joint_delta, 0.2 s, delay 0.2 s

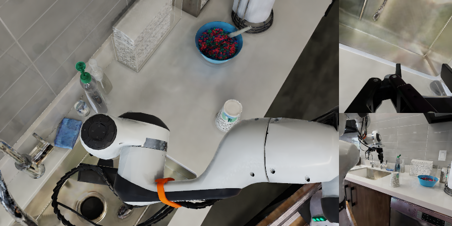R joints 57 27 -15 -91 -5 122 91, 529 468 152, 19 -6 -98, 70 71 9, 61. Camera 219 508 1062, 31 -23 -92, -60 -80 0

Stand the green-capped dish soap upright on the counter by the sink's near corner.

R462481506555450497270499
